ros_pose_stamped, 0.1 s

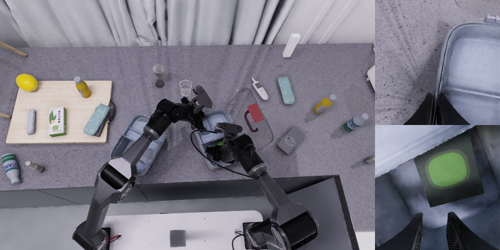R 264 -165 61, 14 13 -98, -17 -97 -15, 23. L 418 -107 89, 27 -53 -80, -89 -45 0, 5. Camera -1 0 1013, 38 -5 -92, -4 -100 4
right_pose: {position: {x: 0.2637, y: -0.1649, z: 0.0606}, orientation: {x: -0.991, y: 0.090, z: -0.062, w: 0.072}}
right_gripper: {position: 0.0228}
left_pose: {position: {x: 0.4179, y: -0.1071, z: 0.0888}, orientation: {x: 0.809, y: -0.496, z: 0.269, w: 0.165}}
left_gripper: {position: 0.0046}

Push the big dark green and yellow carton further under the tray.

right_pose: {position: {x: 0.2621, y: -0.1626, z: 0.0588}, orientation: {x: -0.991, y: 0.108, z: -0.033, w: 0.072}}
right_gripper: {position: 0.0222}
left_pose: {position: {x: 0.4160, y: -0.1082, z: 0.0858}, orientation: {x: 0.809, y: -0.502, z: 0.260, w: 0.164}}
left_gripper: {position: 0.0000}
